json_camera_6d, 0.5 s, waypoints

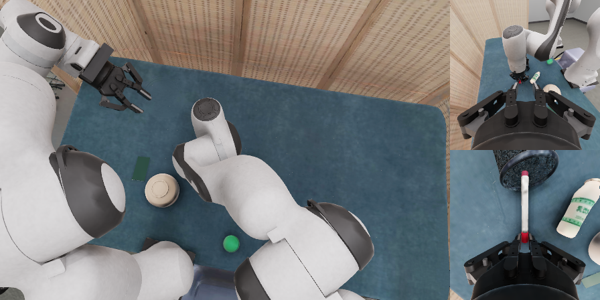R -47 -15 1040, 0 26 96, -65 73 -20, 16. L -226 -130 786, 69 50 53, -44 86 -23, 35. Camera 1021, 0 -26 -96
{"right": {"position": [-0.047, -0.015, 1.040], "rotation": [0.759, 0.629, -0.169, -0.651, 0.732, -0.202], "gripper": 0.016}, "left": {"position": [-0.226, -0.130, 0.786], "rotation": [0.575, 0.076, -0.815, -0.445, 0.865, -0.234], "gripper": 0.035}}

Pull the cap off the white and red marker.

{"right": {"position": [-0.083, -0.058, 0.996], "rotation": [0.760, 0.627, -0.173, -0.650, 0.733, -0.198], "gripper": 0.000}, "left": {"position": [-0.226, -0.129, 0.786], "rotation": [0.576, 0.075, -0.814, -0.445, 0.864, -0.235], "gripper": 0.035}}
